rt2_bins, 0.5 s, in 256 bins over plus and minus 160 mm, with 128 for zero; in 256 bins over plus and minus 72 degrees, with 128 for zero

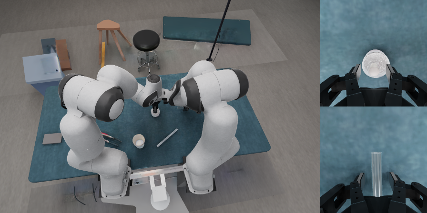R 414 -215 26, 0 0 -100, 100 2 0, 46. L 387 -5 71, 0 0 -100, -100 3 0, 48. Camera -164 -9 1095, 48 -2 -88, -5 -100 0

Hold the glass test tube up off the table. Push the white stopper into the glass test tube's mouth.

0 128 128 128 128 128 128 246 129 129 127 128 128 128 242
